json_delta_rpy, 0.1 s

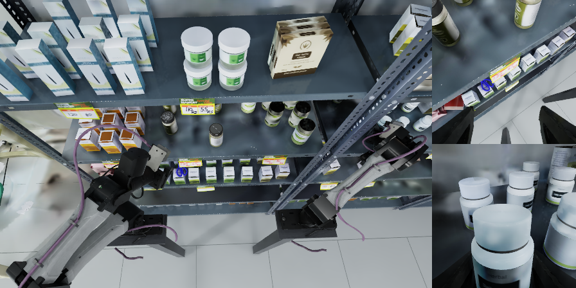R 376 -720 31, 91 -40 -13, -41 -91 1, 45. L 170 194 156, 59 -40 -71, -56 -83 0, 57. Camera -158 25 905, 48 -2 -88, -4 -100 0

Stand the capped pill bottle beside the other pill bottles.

{"right": {"position": {"x": 0.1, "y": 0.0, "z": 1.9}, "rotation": {"roll": -0.3, "pitch": -0.1, "yaw": -0.1}, "grip": 0.38}, "left": {"position": {"x": 0.0, "y": -0.4, "z": -0.2}, "grip": 0.64}}
